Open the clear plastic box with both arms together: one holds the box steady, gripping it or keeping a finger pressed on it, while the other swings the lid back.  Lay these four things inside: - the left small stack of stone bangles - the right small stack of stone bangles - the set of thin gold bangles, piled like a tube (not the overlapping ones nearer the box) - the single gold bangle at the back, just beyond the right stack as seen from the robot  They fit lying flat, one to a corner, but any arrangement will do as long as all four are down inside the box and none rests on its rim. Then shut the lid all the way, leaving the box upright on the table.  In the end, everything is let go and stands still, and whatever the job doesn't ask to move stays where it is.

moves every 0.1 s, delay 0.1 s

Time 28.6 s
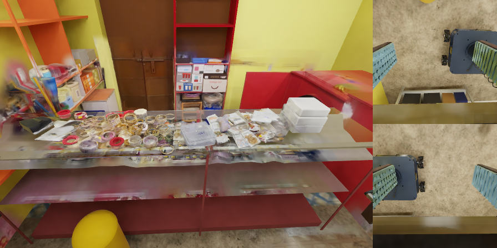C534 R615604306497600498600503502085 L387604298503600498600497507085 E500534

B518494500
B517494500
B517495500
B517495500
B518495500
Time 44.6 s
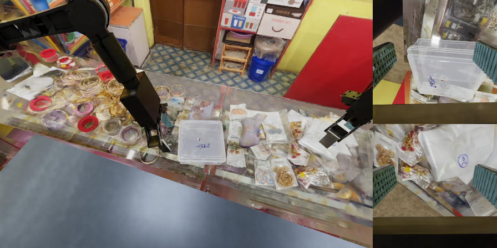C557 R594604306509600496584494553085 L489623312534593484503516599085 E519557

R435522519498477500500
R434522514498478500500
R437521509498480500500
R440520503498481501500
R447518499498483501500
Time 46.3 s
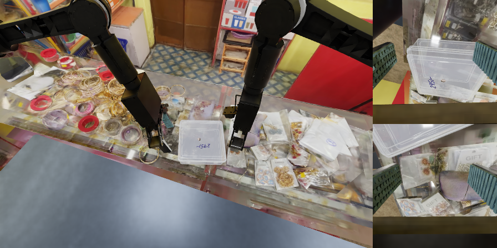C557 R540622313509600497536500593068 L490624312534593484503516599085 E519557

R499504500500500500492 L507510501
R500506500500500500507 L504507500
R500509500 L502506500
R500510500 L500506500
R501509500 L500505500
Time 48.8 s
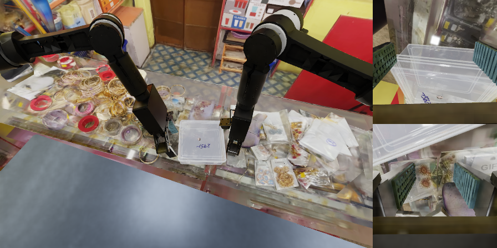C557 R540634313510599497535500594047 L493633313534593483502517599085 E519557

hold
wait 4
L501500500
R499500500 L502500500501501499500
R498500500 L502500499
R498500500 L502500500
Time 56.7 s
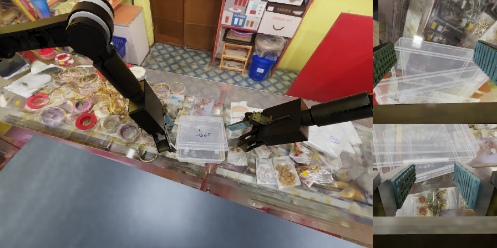C557 R535623318441577522535500594047 L493627317532595502486503599085 E519557

L500504499502500498500
R500496499 L501504499
R499493499 L501498499
R500493500 L501499500
R500491499 L501498500
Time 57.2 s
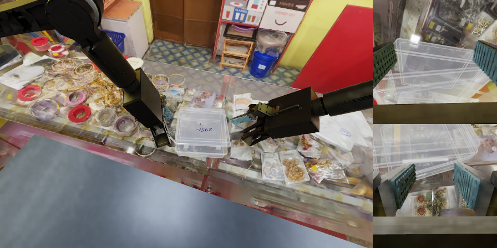C557 R535611315441577523535500593047 L494615314533594504486501599085 E519557

R500491499 L501498499
R500494499 L502497499
R500497500 L502497500
L501498500
L501498499
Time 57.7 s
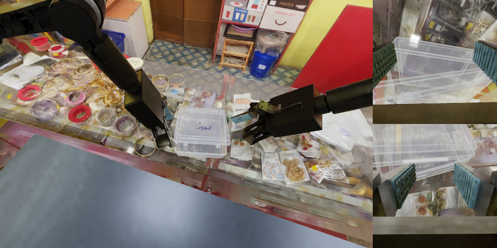C557 R535608315441577523535500593047 L494616314533594504485501599085 E519557

L502497499
L502497499
L501498499
L501497500
L500500500
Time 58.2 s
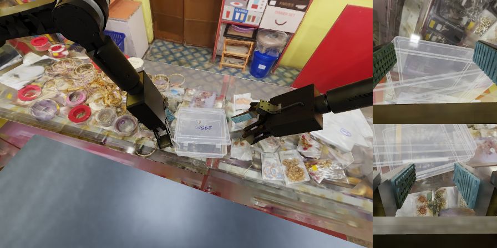C557 R535608315441577523535500593047 L495616314533594504485501599086 E519557

hold
L500496500
L499494500
L500494500
L500495500
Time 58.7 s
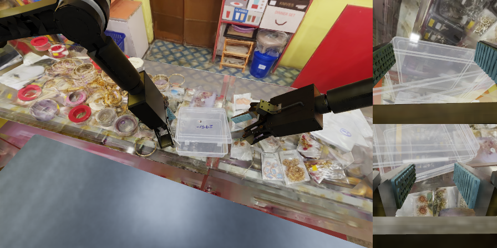C557 R535608315441577523535500593047 L496617314534594504484501599087 E519557

L499496499
L500497499
L500497500
L499496500
L500498499
hold
L500500500
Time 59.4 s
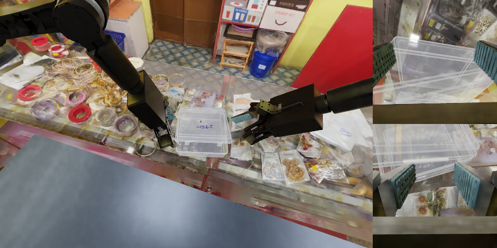C557 R535608315441577523535500593047 L496616314534594505485500599087 E519557

L499502500
L499503500
L500503500
hold
L500502499
L500502500
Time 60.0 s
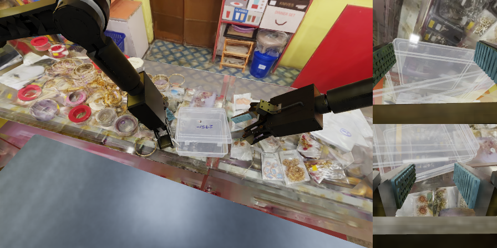C557 R535608315441577523535500593047 L495617314533594505485500599087 E519557

L500500500
hold
hold
hold
L500501500
L500502500
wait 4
R497491501500502500500
R495481502500504500500
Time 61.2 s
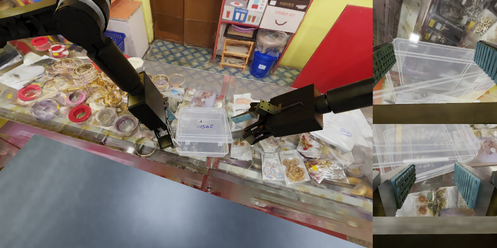C557 R535608315441577523536500593047 L496617314534594505485501599087 E519557

R495477507501502501500
R496475512502500502500
R496476519502499505500
R494478523503497507500
R495485519502498506500
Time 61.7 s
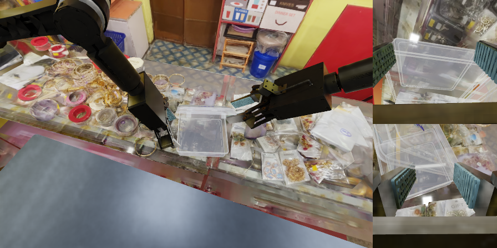C557 R533595321437574526537500593047 L496617314534594505484501599087 E519557

R497493514501499504500
R497496512501498503500
R497496512501498503500
R496495512501498503500
R497497513501499503500
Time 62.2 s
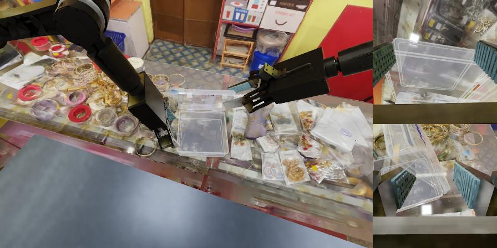C557 R531591329431568525534500594047 L496617314534594505484501599087 E519557

R498498513501501503500
R498499514501502504500
R498499513502501503500
R499499511501501502500
R500501511496501502500
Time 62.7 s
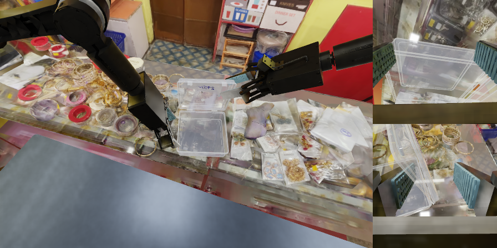C557 R530589336428563527535500594047 L496617314534594505484501599087 E519557

R500503510493502502500
R500502509494502501500
R499503507494501501500
R499503508493501501500
R499502507494501501500
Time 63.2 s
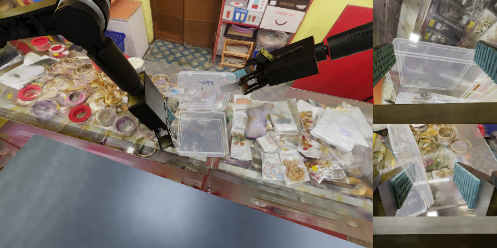C557 R530590341427564523538511592047 L496617314534594505484501599087 E519557

R499502505496500501500
R499503505494500501500
R499503504493500500500
R498503503493500500500
R498503503494500500500
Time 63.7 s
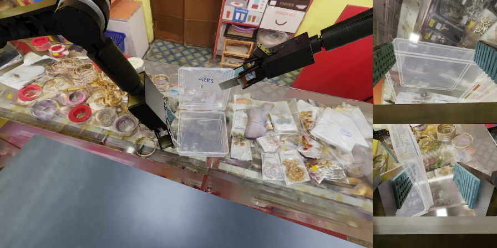C557 R530591344426565516539522590047 L496617314534594505484501599087 E519557

R498503503495499501500
R498503503495499501500
R498503503495500500500
R498502502496500500500
R499502502497500500500
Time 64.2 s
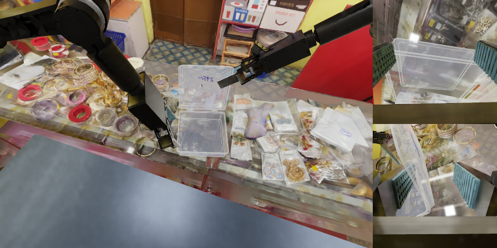C557 R529592346426566510538531587047 L496617314534594505484501599087 E519557

R499502502497500500500
R499502501497500500500
R499502501497500500500
R499501502
R500501502498500500500
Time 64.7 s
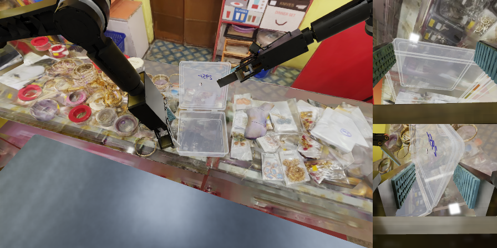C557 R529592347426567506539535585047 L496617314534594505484501599087 E519557

R500502502497500500500
R499502502497500501500
R498502501497499501500
R499502501497499500500
R499502501497500500500
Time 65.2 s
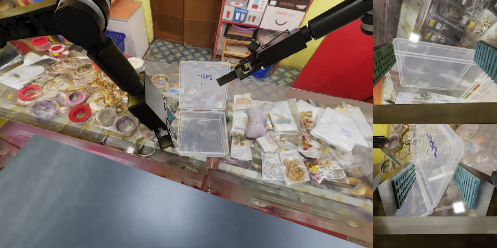C557 R529593348425566502538540583047 L496617314534594505484501599087 E519557

R499502502497500500500
hold
hold
hold
hold
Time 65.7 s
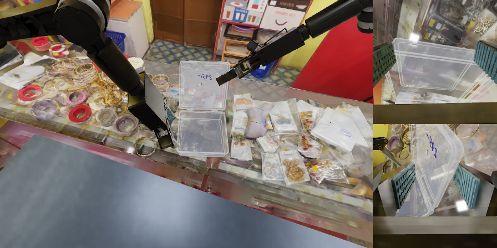C557 R528593349425566500538543582047 L496617314534594505484501599087 E519557

hold
L500497500
L500494500
L499490504
L498486508
L496482516500503506500
L493479523500507512500
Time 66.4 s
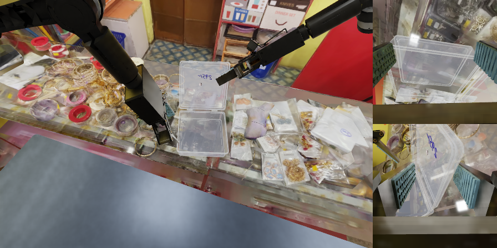C557 R528593349425566500538543582047 L494612316532595504486500599087 E519557

L497487513500505508500
L500497502
hold
hold
L501501504
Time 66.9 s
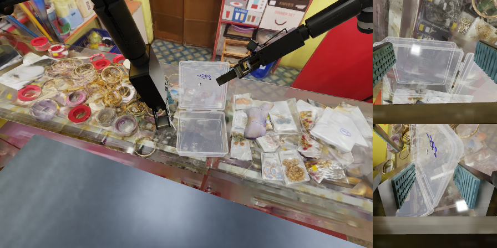C557 R528593349425566500538543582047 L493607321524597503492499600087 E519557

L501500516500501501500
L500500531501502502500
L498501543502502503500
L495503550502503505500
L492507555501503507500
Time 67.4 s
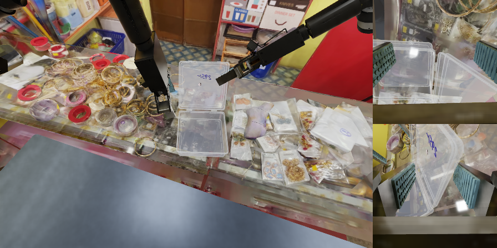C557 R528593349425566500538543582047 L492607336520598504495497600087 E519557

L488510555500503508500
L485512552499503508500
L482514546499503508500
L481514537498503507500
L483513529497503506500
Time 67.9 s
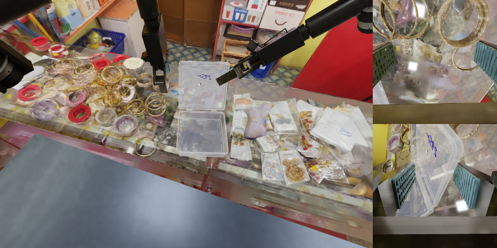C557 R528593349425566500538543582047 L484613364506600503503497600087 E519557

L486511520498502505500
L492507510
L497503503
hold
hold
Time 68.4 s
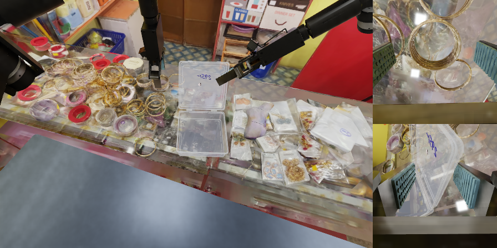C557 R528593349425566500538543582047 L479617371501600500505500600087 E519557

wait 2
L500501500
L500502500
L500503500
L499503500
L499503500
L500503500
L500503500
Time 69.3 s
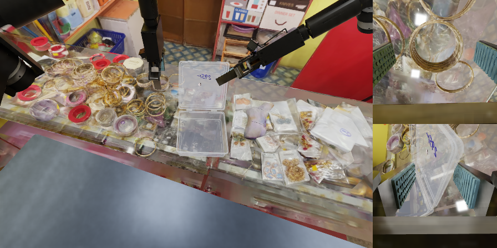C557 R528593349425566500538543582047 L479618371500600500506500600087 E519557

L499503500
L499503500499500500500
L500503501
hold
hold
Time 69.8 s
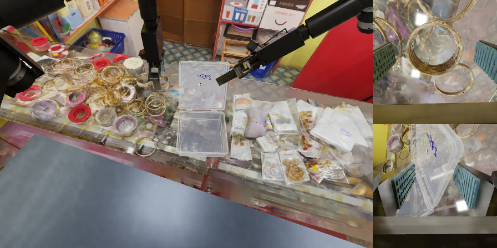C557 R528593349425566500538543582047 L479619371500600500506500600087 E519557

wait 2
L500501500500500500495
L500500500500500500495
L500500500500500500493
L500501500500500500493
L500501500500500500493
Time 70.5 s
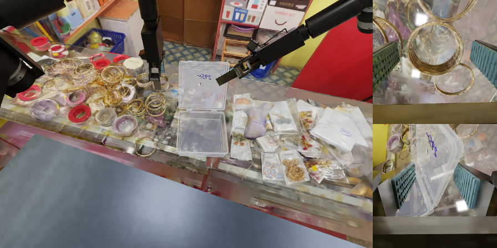C557 R528593349425566500538543582047 L479619371500600500506500600080 E519557

L500500499500500500493
L500500500500500500493
L500501500500500500493
L500501500500500500493
L500500500500500500493
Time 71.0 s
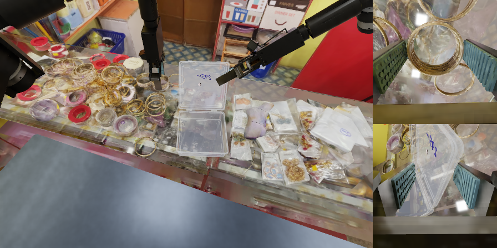C557 R528593349425566500538543582047 L479619371500600499506500600065 E519557

L500500500500500500493
L500501500500500500493
L500501500500500500495
L500500500500500500495
L500500500500500500507
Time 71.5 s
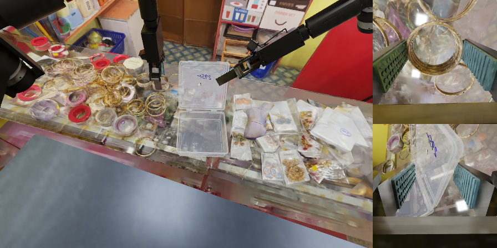C557 R528593349425566500538543582047 L479619371500600500506500600063 E519557

hold
hold
hold
L500493500
L500485500
L501486497
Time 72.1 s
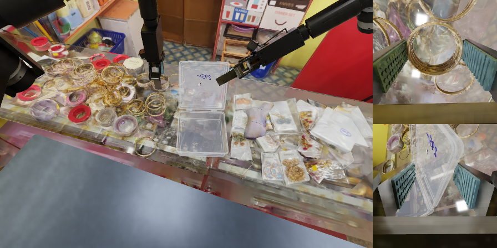C557 R528593349425566500538543582047 L479617371500600499506501600063 E519557

L501490495
L502488489
L503485484
L504480477
L505477472
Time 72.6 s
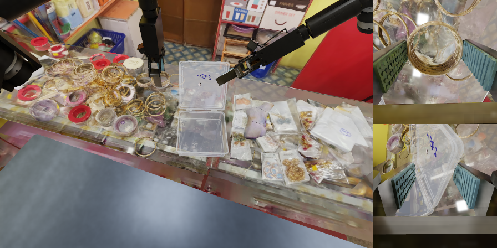C557 R528593349425566500538543582047 L480610365500600499506501600063 E519557

L506473466
L507470461
L506474466
L505479472
L505481473
